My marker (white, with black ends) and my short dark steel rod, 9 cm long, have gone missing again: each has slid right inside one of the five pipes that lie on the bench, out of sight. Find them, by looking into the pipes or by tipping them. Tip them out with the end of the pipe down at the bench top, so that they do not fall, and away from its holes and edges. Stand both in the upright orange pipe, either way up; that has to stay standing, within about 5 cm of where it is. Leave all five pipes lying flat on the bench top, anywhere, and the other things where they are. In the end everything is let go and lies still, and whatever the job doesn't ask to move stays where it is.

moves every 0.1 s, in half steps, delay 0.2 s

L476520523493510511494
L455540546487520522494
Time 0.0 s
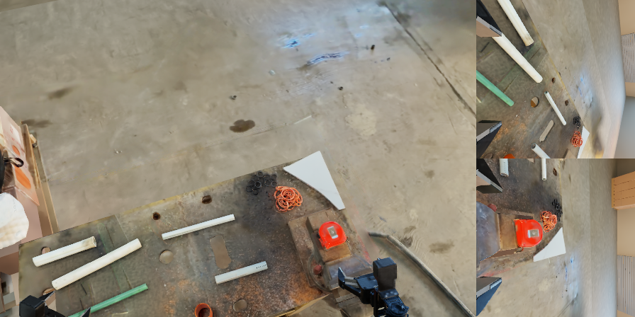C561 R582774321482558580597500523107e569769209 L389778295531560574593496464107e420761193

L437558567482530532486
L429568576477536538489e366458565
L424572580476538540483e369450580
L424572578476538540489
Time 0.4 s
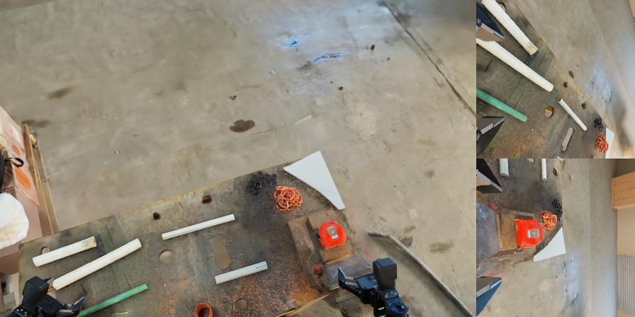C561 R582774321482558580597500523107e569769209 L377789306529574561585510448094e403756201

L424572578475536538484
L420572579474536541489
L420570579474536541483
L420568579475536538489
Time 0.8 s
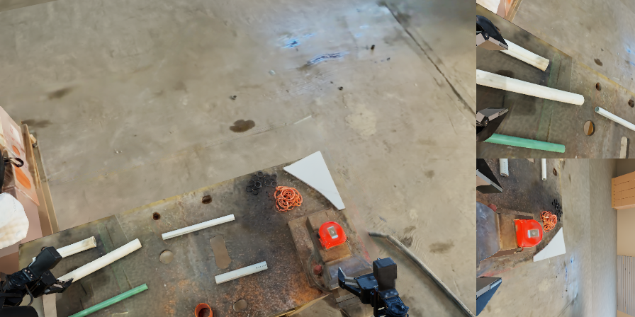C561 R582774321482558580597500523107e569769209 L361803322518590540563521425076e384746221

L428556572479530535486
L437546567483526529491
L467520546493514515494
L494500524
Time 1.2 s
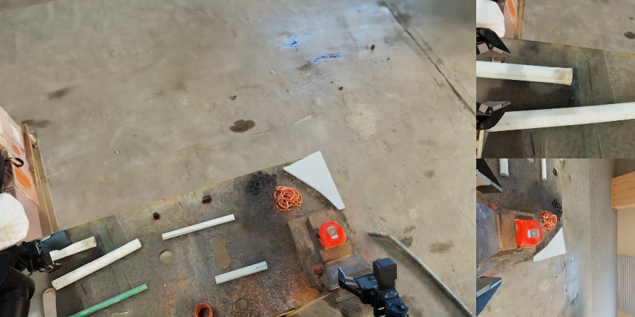C561 R582774321482558580597500523107e569769209 L346817335501597523538521410060e378740243

L500498506
hold
hold
hold
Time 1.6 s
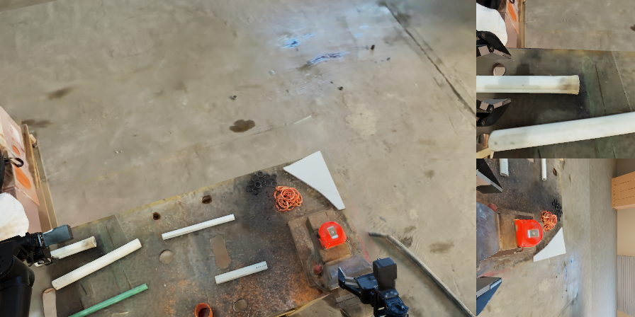C561 R582774321482558580597500523107e569769209 L345817338500597522537521409059e380740251

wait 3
L501528502
L499556504
L503568503
L502560506
L501532504499500498464
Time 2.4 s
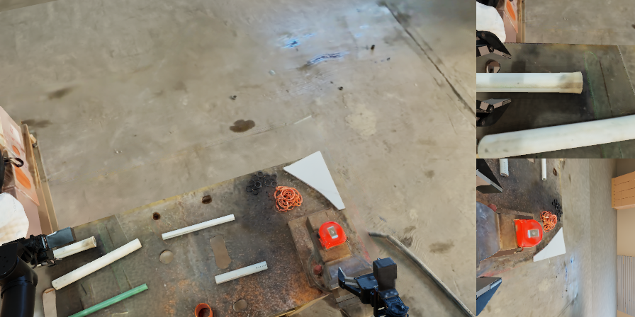C561 R582774321482558580597500523107e569769209 L345826338500597522536521409059e383741255

L501508502499500498464
L496496501500498500474
L498500501500498500490
L500500500500500500490
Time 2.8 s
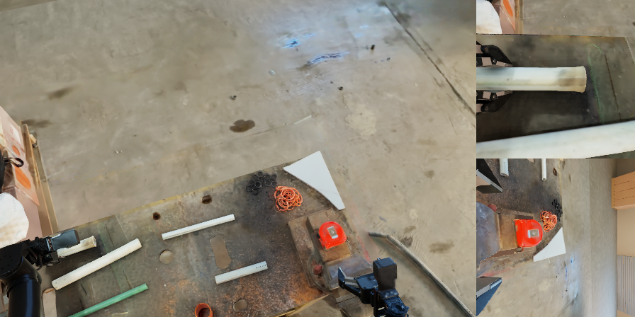C561 R582774321482558580597500523107e569769209 L345830339500598522537520409033e386742260

L500500500500500500490
hold
hold
hold
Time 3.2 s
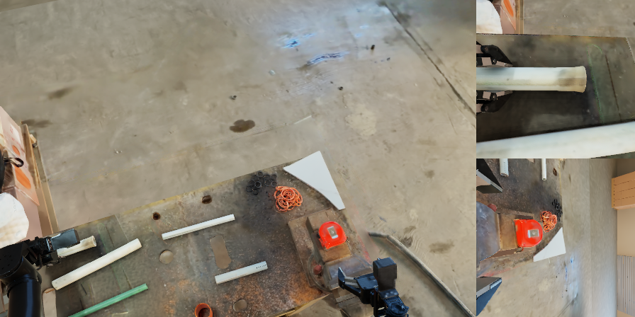C561 R582774321482558580597500523107e569769209 L345830339500598522537520409033e385743258

hold
L516480503496500512490
L534460505491500522490
L548454509490504527490
L544458505489504529490
L541464509489504529490
L540468511489502529490
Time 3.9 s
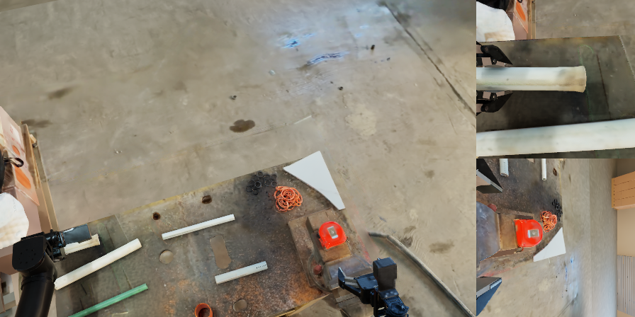C561 R582774321482558580597500523107e569769209 L351822339482597514534520408033e384744253

L540470511489502529490
L543470512490502527490
L527484510495502515490
L513496508
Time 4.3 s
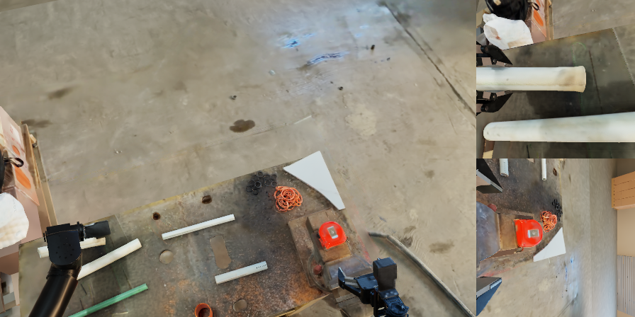C561 R582774321482558580597500523107e569769209 L358815340461592506529519406033e386746255

hold
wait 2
L493514498505500485490
L488528496511500473490
L473530489512498468490
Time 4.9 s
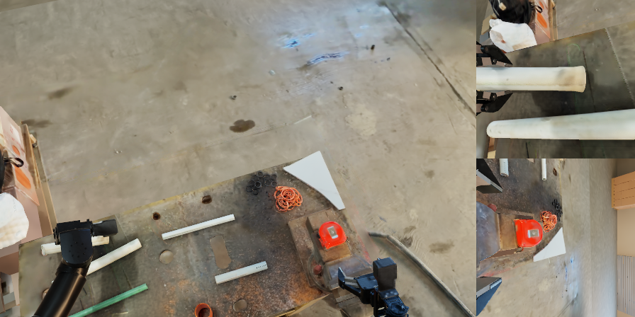C561 R582774321482558580597500523107e569769209 L360816342464593508528519406033e387746255

L474532488513498466490
L477534489514496467490
L480538490514496467490
L485540493510498475490
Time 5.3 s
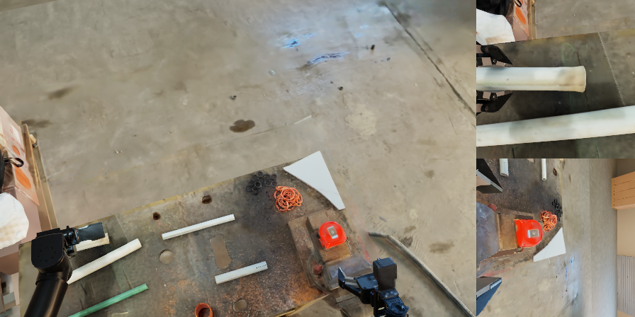C561 R582774321482558580597500523107e569769209 L357823341487598517533521408033e385745252

L489540493505498483490
L500522500503498490520
L501506502501498497520
L501498504502500499516
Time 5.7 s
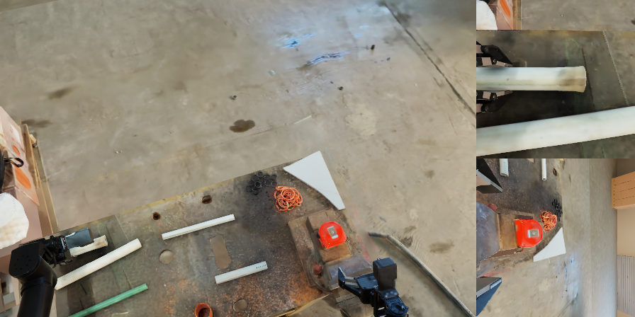C561 R582774321482558580597500523107e569769209 L355830339500598522536520409036e385746252

L501498504502500499505
hold
hold
hold
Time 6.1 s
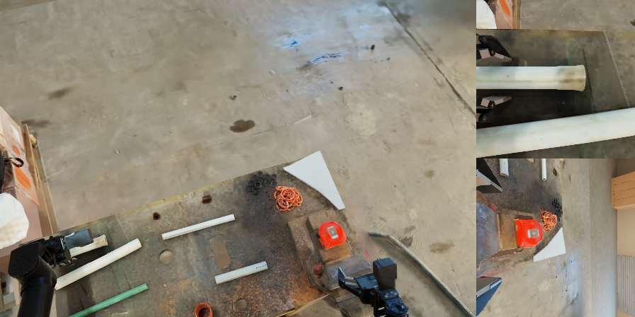C561 R582774321482558580597500523107e569769209 L355830339500598522537521409051e385746253

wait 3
L502476499
L502448499
L515430488501498496500
L536428477501494491500
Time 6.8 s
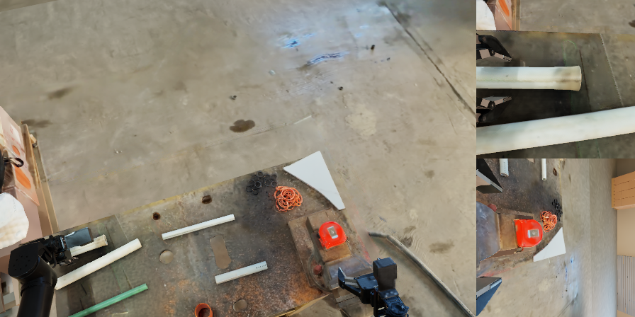C561 R582774321482558580597500523107e569769209 L356825340501597522537521409052e384745250

L568464459501492485505
L588496448501490478505
L581514446499490479505
L563510456499492485500
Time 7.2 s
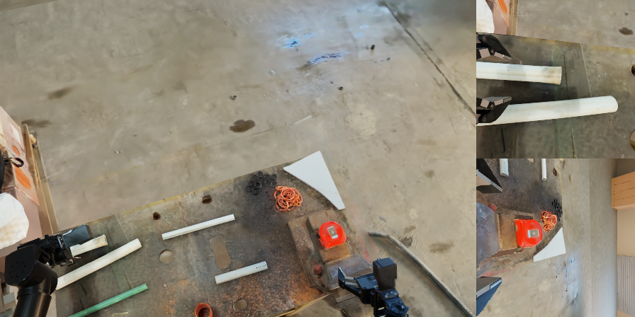C561 R582774321482558580597500523107e569769209 L368816334510597524545517412055e381745240

L534504477499496492500
L512502492
hold
hold
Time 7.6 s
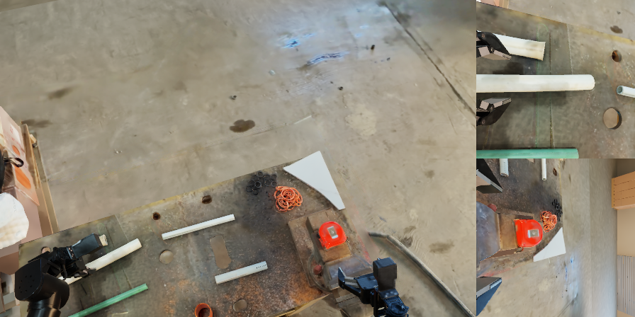C561 R582774321482558580597500523107e569769209 L377818328516596524549514414057e383748233

hold
L499528498
L499554498
L503568497498498501500
L501562497
L504536499500500500465
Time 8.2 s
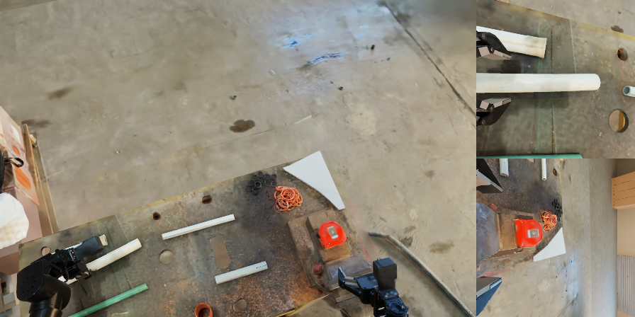C561 R582774321482558580597500523107e569769209 L376826328515596525550514414057e384750234

L502514499500500500465
L501502502500500500475
L500502500500500500490
L502502499500500500490
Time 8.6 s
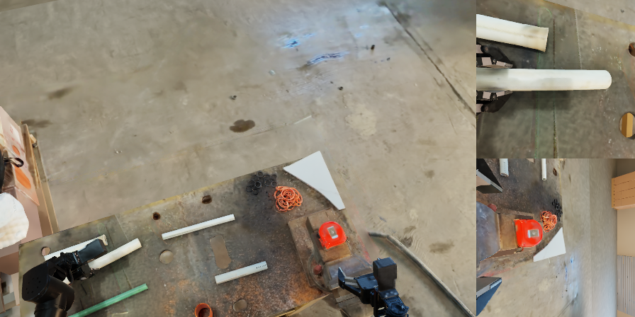C561 R582774321482558580597500523107e569769209 L376830328515596525550514415033e386751235

L502502499500500500490
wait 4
L502468499497500503490
L502434499496500506490
L516408526498502511490
L531406544495500515490
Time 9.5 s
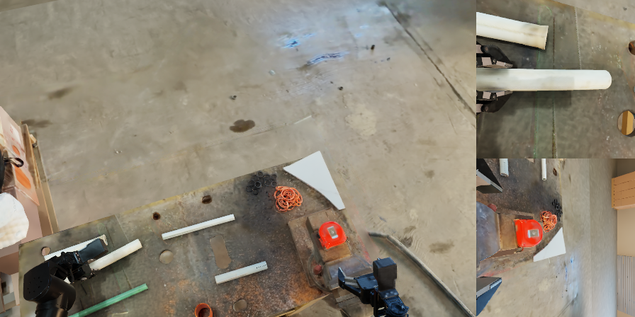C561 R582774321482558580597500523107e569769209 L377825327514596522550512414033e386751237

L563440569491502518490
L575474586491504522490
L564494562486504526490
L538496535484502531490
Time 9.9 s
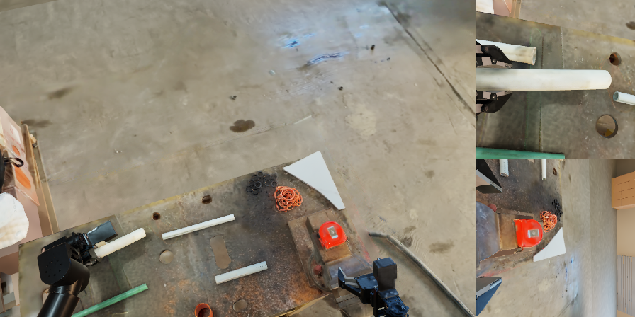C561 R582774321482558580597500523107e569769209 L386814337501599515549513414033e386749246

L521478522484502531490
L522462520485502529490
L510466518493502517490
L506486511
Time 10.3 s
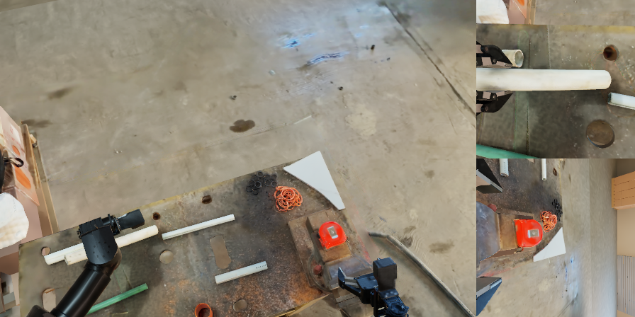C561 R582774321482558580597500523107e569769209 L392811342479598502546512412033e392749260

L497496503
L494496502
L494496502
L496498501
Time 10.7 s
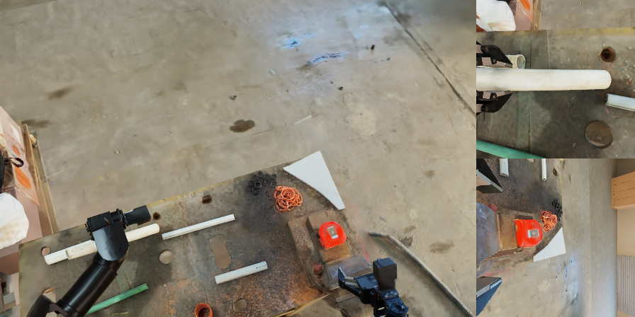C561 R582774321482558580597500523107e569769209 L393810343477597502544512411033e393748262

L496498501
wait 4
L490502495509500484490
L481504488520500465490
L466508465523498462490
L465514449521500463490
L463528420515504471490
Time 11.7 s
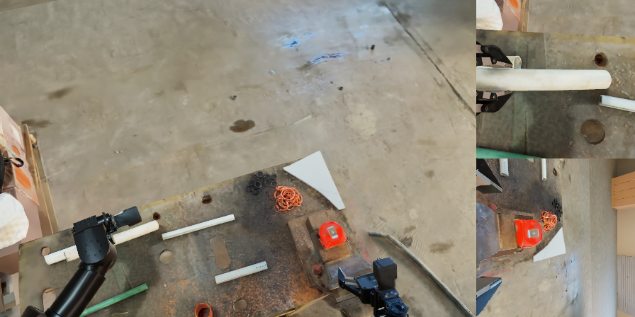C561 R582774321482558580597500523107e569769209 L391810342496599514546514412033e388748252

L457536396512506479490
L469564407505506485490
L475586428503504490490
L492584458500502494490
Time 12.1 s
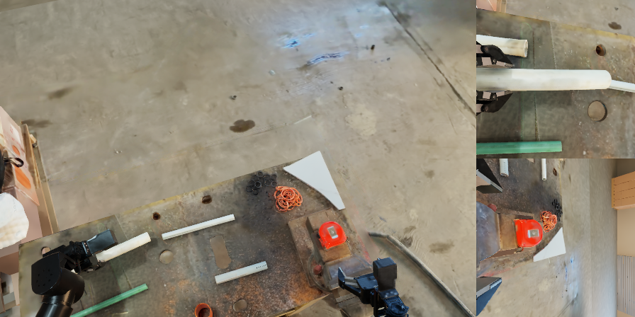C561 R582774321482558580597500523107e569769209 L384817327514596524544515412033e383748233

L497570480
L503536497497500499520
L506512498499500498520
L504500501500500500516
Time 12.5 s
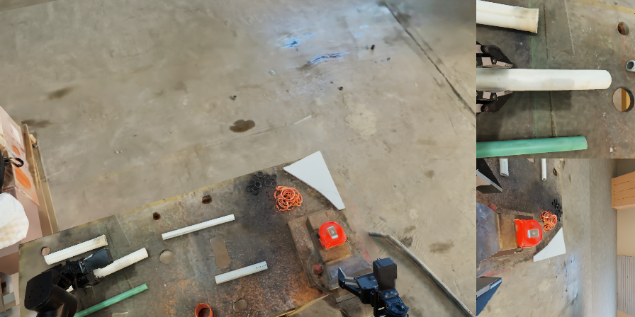C561 R582774321482558580597500523107e569769209 L383830322517596523544514411036e384749228

L504502499
L504502499
L505504496
L503504497
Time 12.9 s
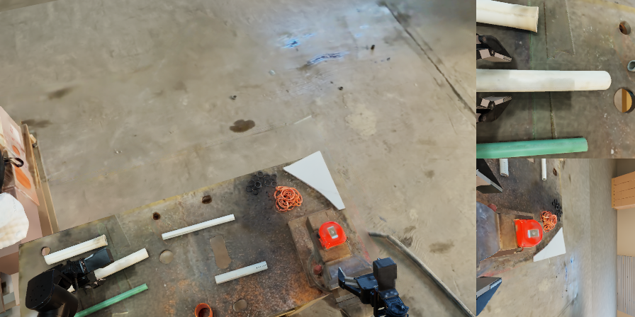C561 R582774321482558580597500523107e569769209 L383829322516596523544514411052e384750229

L504502499
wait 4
L500472500
L500446500
L500430477
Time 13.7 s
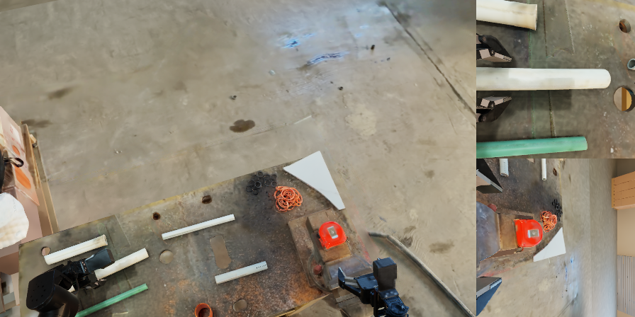C561 R582774321482558580597500523107e569769209 L384829321517596522544513411052e384749227

L507430449
L515466412500502500494
L518498394500504500494
L518514396497502499493
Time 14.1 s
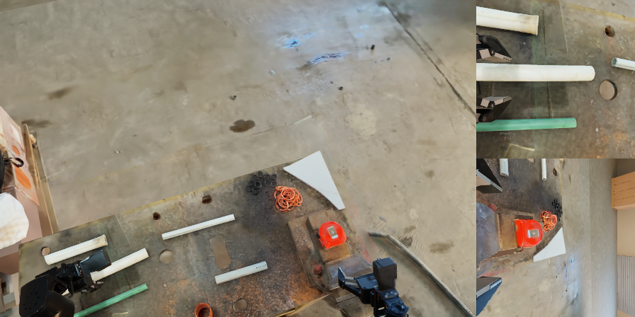C561 R582774321482558580597500523107e569769209 L386816313517596524543515411051e382745218

L513510417
L505504456
L500502483
hold
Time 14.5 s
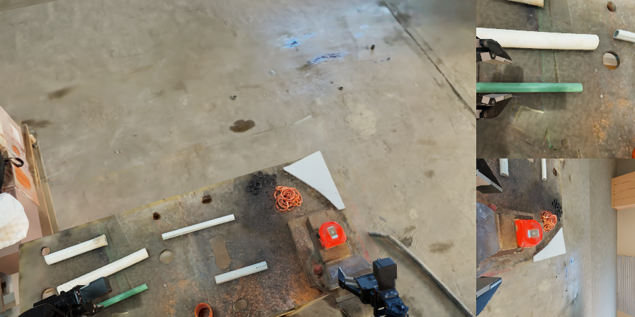C561 R582774321482558580597500523107e569769209 L389819297518596523543513410044e384742204

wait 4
L500526500500502500500
L501554502
L503566497498502501500
L504562499
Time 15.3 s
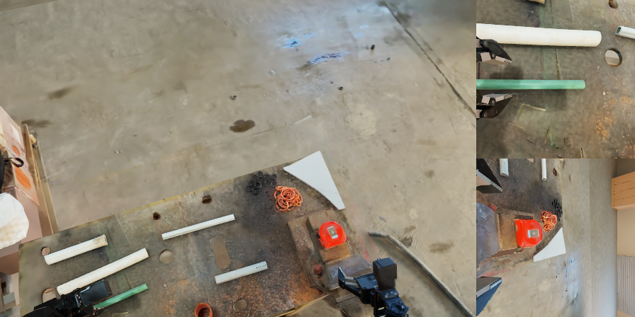C561 R582774321482558580597500523107e569769209 L388823298518596523542514410044e385743204

L504538499497502499465
L501514497497502499465
L500502500500500500475
L500502500500500500491
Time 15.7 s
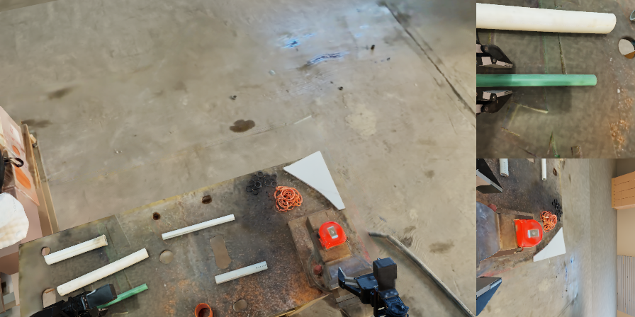C561 R582774321482558580597500523107e569769209 L389831297518596523540514410018e386745206

L501502497500500500491
L501502497500500500491
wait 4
L502478499495500510490
L504454501488500521490
L514442510489502527490
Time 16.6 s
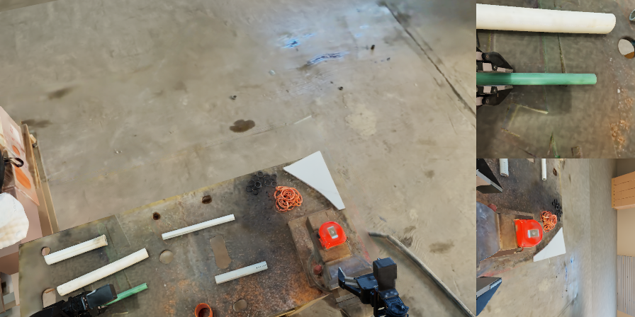C561 R582774321482558580597500523107e569769209 L388830297515597521541513410019e385744207

L518444515489504529490
L522452513489504527490
L522454515489504527490
L522458515489504527490
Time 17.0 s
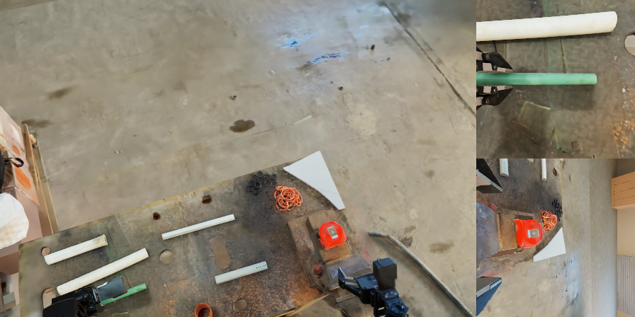C561 R582774321482558580597500523107e569769209 L390819297494599511538512409019e381742214

L521458518490504527490
L515474514495502517490
L508490512
L500496506
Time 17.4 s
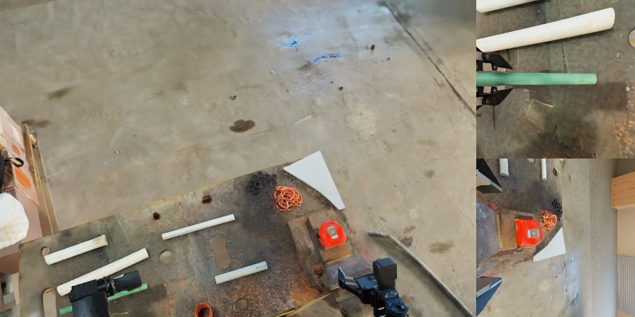C561 R582774321482558580597500523107e569769209 L393813299477597504536512407019e378741226

L497496503
L496498501
L496498501
hold
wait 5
